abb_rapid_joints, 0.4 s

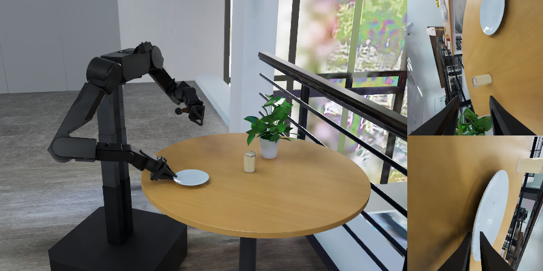R joints 13 41 26 -112 56 23 9, 319 -202 19, 75 37 -55, 49 24 84, 11. L joints 10 -46 -33 131 -43 -39 -3, 330 106 185, 60 -69 -40, -26 31 -91, 39. Camera 999 -1660 797, -33 88 -34, 94 35 0
T_ROB_R: MoveAbsJ [13.0,41.3,26.0,-112.3,55.9,23.0,9.1], vmax, fine, tool0;
T_ROB_R: g_MoveTo 11.0;
T_ROB_L: MoveAbsJ [10.3,-46.3,-33.2,131.4,-42.8,-39.3,-3.3], vmax, fine, tool0;
T_ROB_L: g_MoveTo 38.9;

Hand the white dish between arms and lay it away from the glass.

T_ROB_R: MoveAbsJ [11.9,40.8,26.1,-111.4,55.8,23.4,9.1], vmax, fine, tool0;
T_ROB_R: g_MoveTo 0.0;
T_ROB_L: g_MoveTo 38.1;
